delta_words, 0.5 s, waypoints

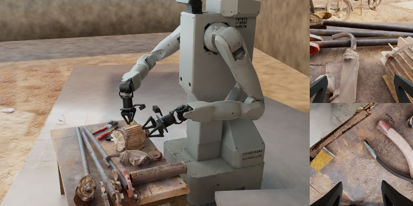R -151 823 1929, 9 99 -12, -27 -9 -96, 52. L -40 741 1609, -88 37 -30, -33 -1 95, 89. Camera 889, 0 34 94, 100 0 0

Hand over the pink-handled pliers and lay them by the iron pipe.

R left 15 down 4 near 50 tipaway 2 ccw 24 tipleft 7 open 9 L up 3 near 1
